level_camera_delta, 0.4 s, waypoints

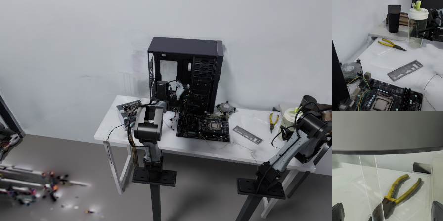R 667 877 837, -18 6 98, 98 2 17, 73. L 142 730 883, 97 15 20, 21 -2 -98, 97. Camera 979, 0 67 74, 100 0 0

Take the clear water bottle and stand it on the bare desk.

R500512500499500501490 L500500500500499501501
